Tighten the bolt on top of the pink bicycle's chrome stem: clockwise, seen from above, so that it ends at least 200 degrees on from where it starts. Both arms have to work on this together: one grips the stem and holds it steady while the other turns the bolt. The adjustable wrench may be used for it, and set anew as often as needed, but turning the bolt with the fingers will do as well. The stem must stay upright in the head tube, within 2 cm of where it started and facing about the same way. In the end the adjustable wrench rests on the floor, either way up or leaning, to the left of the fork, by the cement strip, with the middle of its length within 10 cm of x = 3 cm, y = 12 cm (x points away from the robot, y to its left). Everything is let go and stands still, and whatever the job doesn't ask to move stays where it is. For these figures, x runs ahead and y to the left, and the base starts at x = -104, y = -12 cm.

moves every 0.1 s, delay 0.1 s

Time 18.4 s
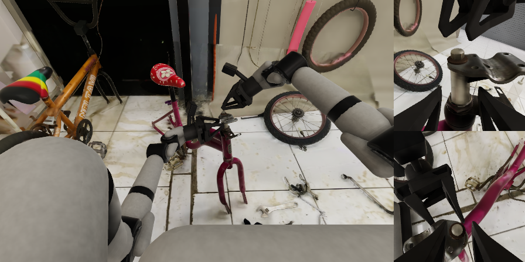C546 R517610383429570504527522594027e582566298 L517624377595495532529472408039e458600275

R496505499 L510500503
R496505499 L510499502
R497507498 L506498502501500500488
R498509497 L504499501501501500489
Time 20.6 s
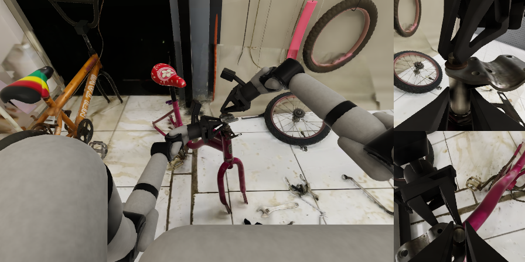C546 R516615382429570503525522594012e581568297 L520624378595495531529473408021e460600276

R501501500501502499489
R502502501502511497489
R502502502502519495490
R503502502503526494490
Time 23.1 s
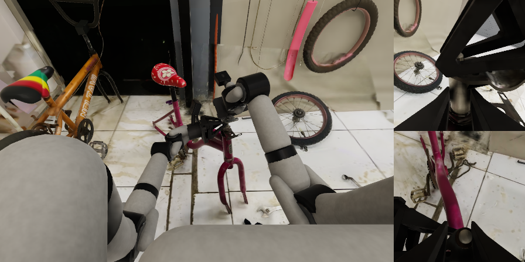C546 R516616383476578557592499539025e555593286 L520624378595495531529473408021e460600276

R503496500497466507500
R504496500496464508500
R505496499496465508500
R506496500496466507500
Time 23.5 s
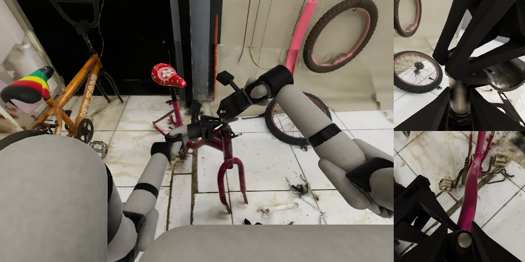C546 R515616382443575533562513577026e577580291 L520624378595495531529473408021e460600276

R504494499497472506500
R504494500498478504500
R501496500499486502474
R500498500499494500474
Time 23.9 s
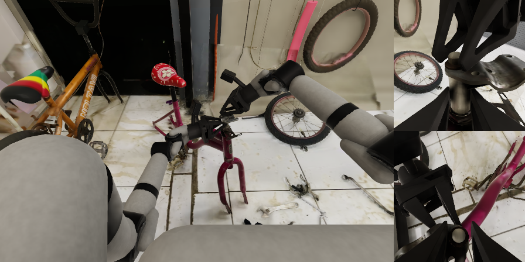C546 R516616382429570506529522593019e582568296 L520624378595495531529473408021e460600276

R498498501501499499488
R498497501501501499489
R498497502503509497489
R499498503504518495489
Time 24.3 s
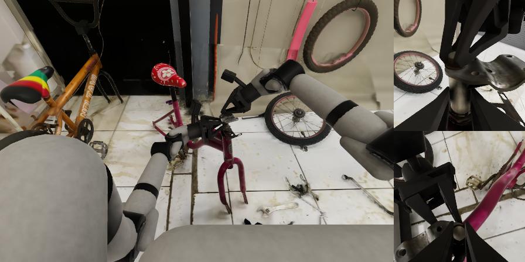C546 R517616382430571505529522593012e582568297 L520624378595495531529473408021e460600276

R501498503505525493490
R501499503505529493490
R500499503505531493490
R500499502505531493490
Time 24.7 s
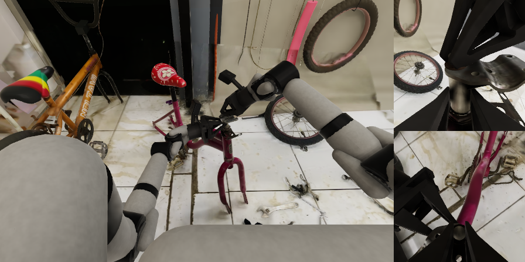C546 R517616382445577532562512577012e579577292 L520624378595495531529473408021e460600276

R499498502505531493490
R500499502505532493490
R499498502505528494490
R498497502504523495490
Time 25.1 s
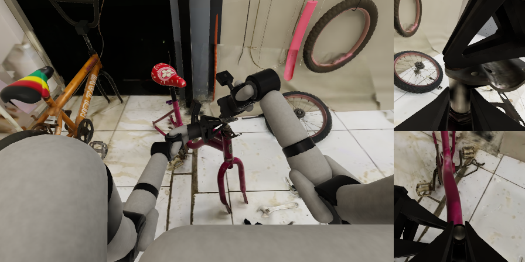C546 R518616383474579556590498544012e561592287 L520624378595495531529473408021e460600276

R498498501502512499490
R498498501501503501490
R499498501
R499498501
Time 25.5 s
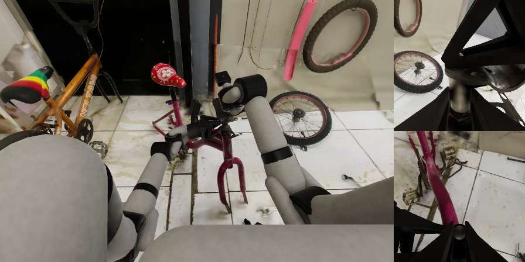C546 R518616383487578561596493529012e550595284 L520624378595495531529473408021e460600276

R499498501
R499498502
R499498502
R499498501
R499498501
R499499501
R499499501
R499498502
R499498502
R499498501500500501515
R499498501500499501515
R499498501500494503513
R499499500499490503500
R502501499497480504500
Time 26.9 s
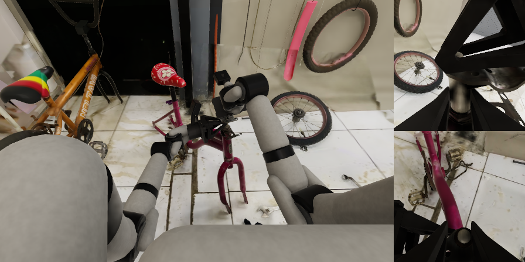C546 R516616383481578560594497534025e553594285 L520624378595495531529473408021e460600276

R501500499496472506500
R504498500496467506500
R505500498495465506500
R507500497495465506500
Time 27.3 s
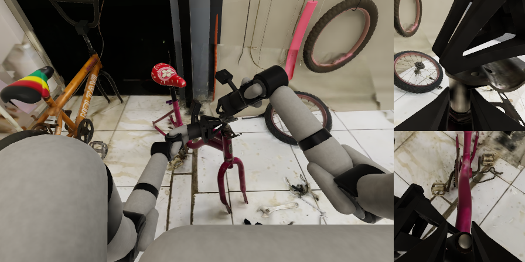C546 R514615383450576542572509569026e573583291 L520624378595495531529473408021e460600276

R508499498495466506500
R507498499496473505500
R507498501498479504500
R502499499498487502474
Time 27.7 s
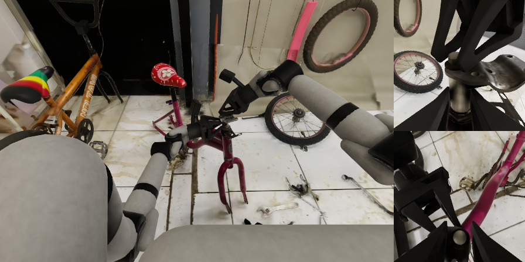C546 R515616382431572513538520591026e583568296 L520624378595495531529473408021e460600276

R501501500498495500474
R499501500500500499488
R499500501501502499489
R500501501502511497489
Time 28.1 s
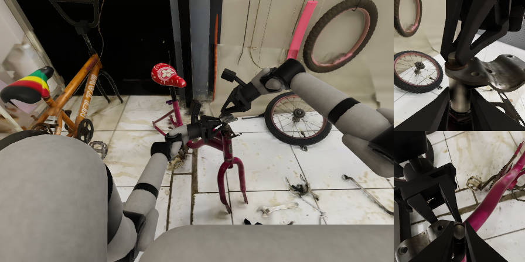C546 R517615382429570503526522594012e582566297 L520624378595495531529473408021e460600276

R500501502503519495489
R501501503504525493490
R501502503504529492490
R501502503505532492490
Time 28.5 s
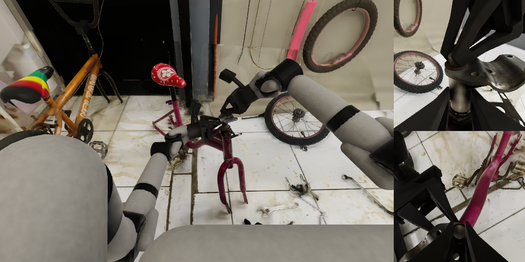C546 R517615382439575524552515584012e582572294 L520624378595495531529473408021e460600276

R500501502505532492490
R500501502505532493490
R500501502505532493490
R500500502505528494490
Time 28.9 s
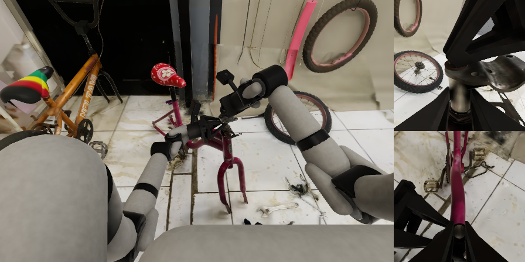C546 R517615383466579551585502553012e568587289 L520624378595495532529473408021e460600276

R499500502504524495490
R499501500501513498490
R499501501500504500490
hold
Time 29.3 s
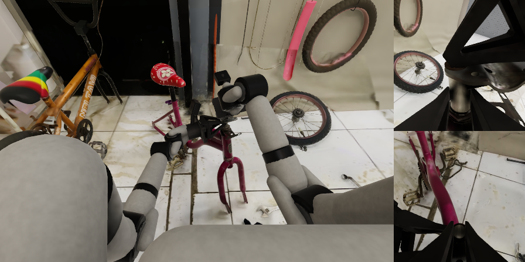C546 R517615383487578561596493529012e550595285 L520624379595495532530473408021e460600276

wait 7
R500501501500499501515
R500501501500499501515
R499500501499494502513
R500501499498490503500
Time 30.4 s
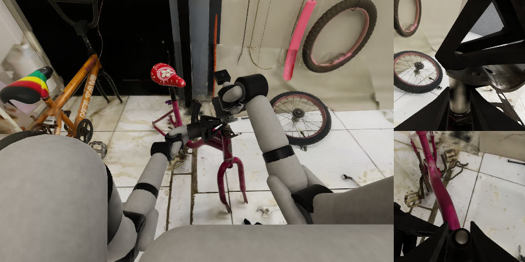C546 R517615384486577562595494529024e550595285 L520624378595495531529473408021e460600276

R502501498497480504500e541487509
R501501498496472506500e558475513
R504500499496467506500
R505500499495465507500
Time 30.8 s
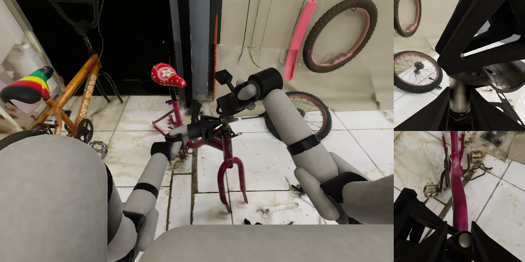C546 R515615383464577552584504553026e565590288 L520624378595495531529473408021e460600276

R506499498495465507500
R508498498495466507500
R507498499496472505500
R506498500498478504500
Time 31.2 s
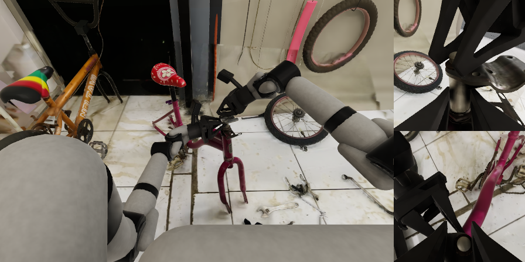C546 R515615382432572516541519589026e582570295 L520624378595495531529473408021e460600276

R502499499499487502474
R500500498499495501474
R499501500500500499488
R499500501500501499489
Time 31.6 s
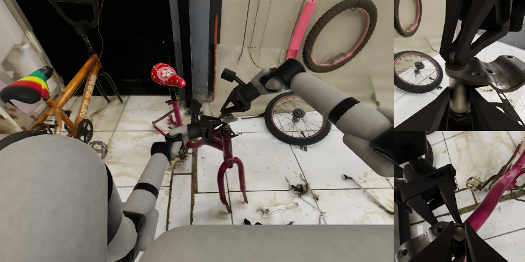C546 R516615382429570504526522594012e582565297 L520624378595495531529473408021e460600276

R499501501501510497489
R499501502503519495489
R502501502505527493490
R503502502504531492490
R502502502504531492490
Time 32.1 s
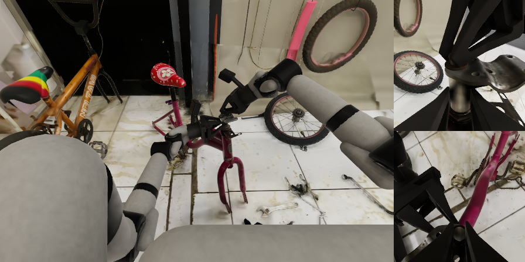C546 R516615383440575526554514583012e582572294 L520624378595495532529473408021e460600276

R500502500504530493490
R500501500504526494490
R500501500503522495490
R500502499501512498490
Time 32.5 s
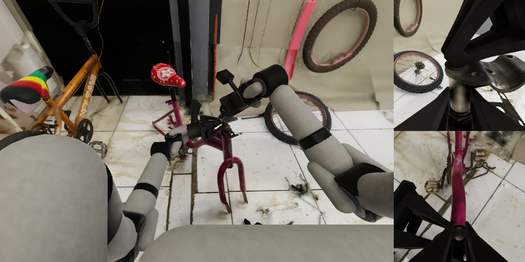C546 R517615383463579550583503556012e571586290 L520624378595495532529473408021e460600276

R499501500500504500490
hold
hold
R499501499500500501515 L500500499500500500520
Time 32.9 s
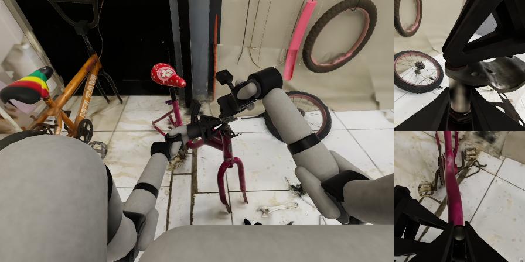C546 R517615383468579553586501550012e566589289 L520624378595495532529473408021e460600276

R499501499500500501515 L501500499500500500520
R499497501500500501513 L500500500500500500513
R500496501
R509481495499497499500 L474501492
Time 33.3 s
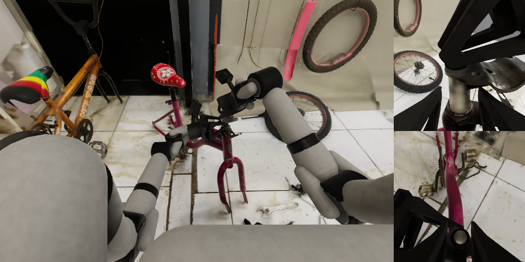C546 R517615384468578554586501550025e567588289 L520624378595495531529473408039e459600276

R518467489499493498500 L448502484
R537473480499486495507 L435505485497495503500
R551493470498480492507 L441506488495493506500
R562508462496479490509e591445476 L458501494495488509500
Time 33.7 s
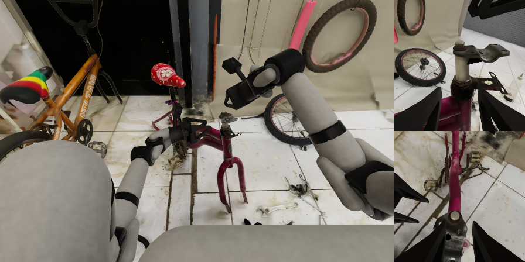C546 R524604378461579548578500563030e579581289 L502624373594498533532473409039e451601269

R564511460496479490506e582436468 L466498500494483513500
R565515466497479490506 L470496500493482514500
R560522468498479490500 L468498500492481514500
R552541470497481491500 L467499501492481514500
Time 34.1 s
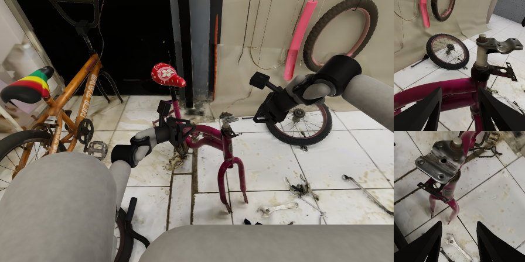C546 R546609364457584532554496584038e607561277 L489622374583517553556475421039e442601259

R545553472496482492500 L469497501493482514500
R540560474495483493500 L468496502493482514500
R538559475495483493500 L467496503493481515500
R538557476496483493500 L467495503493481515500
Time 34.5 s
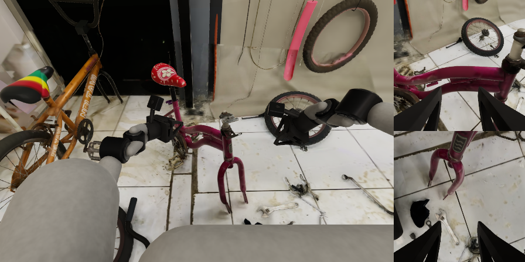C546 R562628355459589519529494596039e614555269 L476620375561538570579481441039e439601254

R536557476496482494500 L467495502494482515500
R536558475495482494500 L466493504494482515500
R535558475495483494500 L467490505494481515500
R530557476496483495500 L467486507495481515500
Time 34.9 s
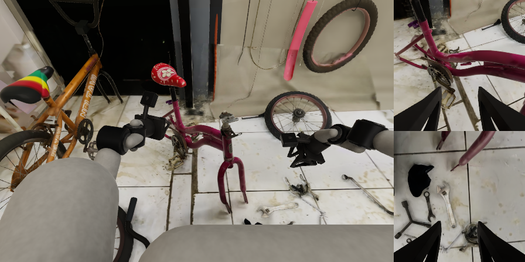C546 R576647348464593507506495600039e614559267 L465621375536555576592493462039e440601255

R531556478497483495500 L469487506495482515500
R517533486497490498500 L470489505495482515500
R501511493498497500500 L470489505495482515500
R495498501 L482492504497489509500
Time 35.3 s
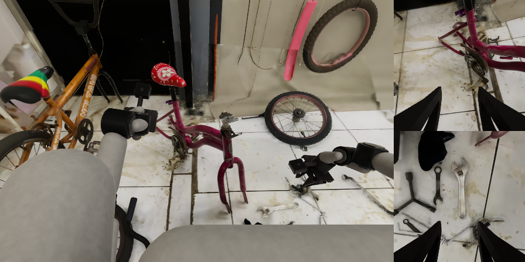C546 R588668339470595495485501599039e609569268 L450616377498565576598515491039e444601262

R499497502 L495496502499497502500
hold
L498500499
L498500499
R500506500e500507500 L499507499e500507501
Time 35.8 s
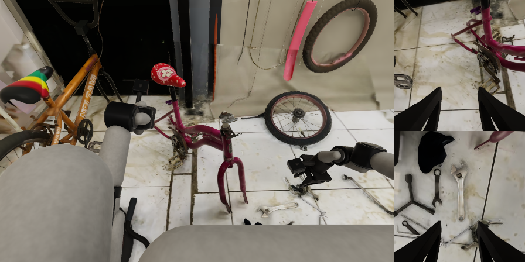C546 R587668340469595495484500599039e609570268 L447615378490566574598519496039e446601266

R500514500e500514500 L499514500e500514501
R500520500e500520500 L499519500e500519501
R501522499e500521500 L499521500e500521501
R501522499e500521500 L499521500e500521501
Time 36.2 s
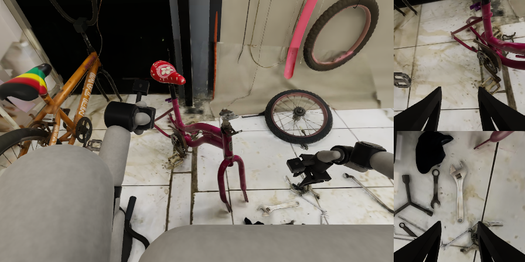C546 R587668340469595495484500599039e609569268 L447615378490566574598519496039e446600266

R501522499e500522500 L499522500e500522501
R501522500e500522500 L499522500e500522501
R501523499e500522500 L500522500e500522501
R501523499e500522500 L500522500e500522501
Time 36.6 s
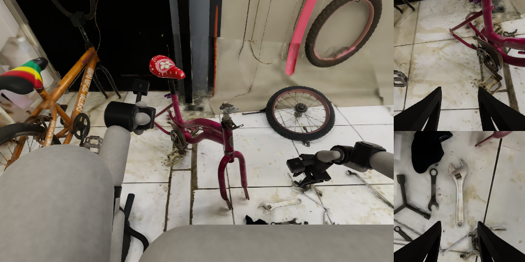C546 R586667340469595495484500599039e609569268 L447615378490566574598519496039e446600266

R502522500e500522500 L499521500e500521501
R502522500e500522500 L499521500e500521501
R501523499e500522500 L499522500e500521501
R501523499e500522500 L500522500e500522501
